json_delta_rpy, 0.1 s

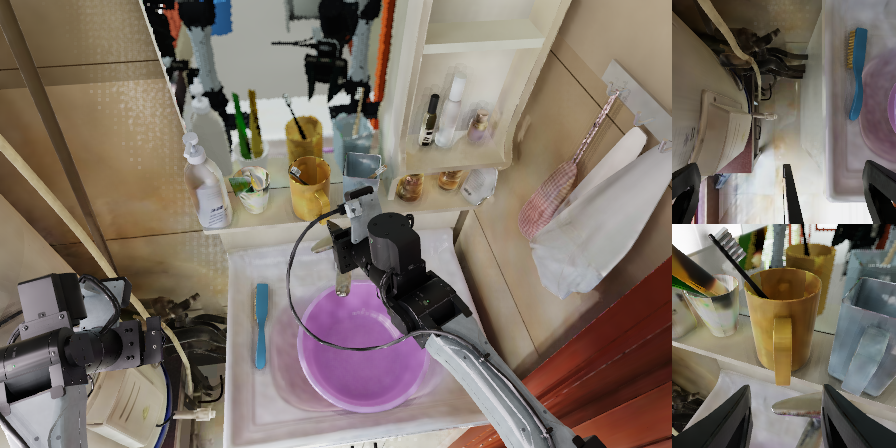R 422 -71 381, 90 32 -30, 34 -94 0, 43. L 278 298 309, 47 -1 -88, 2 -100 2, 98. Camera -26 2 958, 61 -8 -79, -13 -99 0

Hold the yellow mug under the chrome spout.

{}
